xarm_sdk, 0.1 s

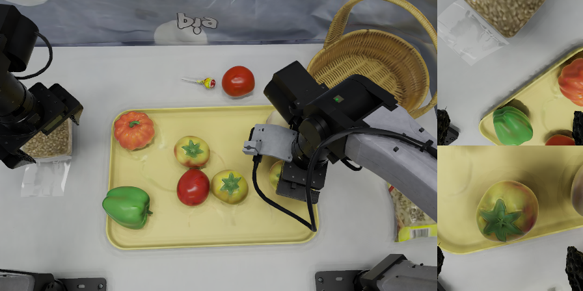R 213 -159 117, -1 -1 -100, 96 -29 -1, 93. L 265 267 161, -4 0 -100, 73 -68 -3, 93. Camera 55 -7 721, 32 -2 -95, -3 -100 1
right.set_servo_cartesian([213.3, -158.9, 116.7, -179.4, 0.7, 73.3])
right.set_gripper_position(844)
left.set_servo_cartesian([264.7, 267.3, 161.2, -178.3, 1.7, 46.8])
left.set_gripper_position(844)

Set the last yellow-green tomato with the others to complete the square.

right.set_servo_cartesian([213.6, -159.2, 117.1, -179.4, 0.7, 73.3])
right.set_gripper_position(850)
left.set_servo_cartesian([262.3, 267.2, 172.1, -179.8, 0.5, 46.3])
left.set_gripper_position(846)
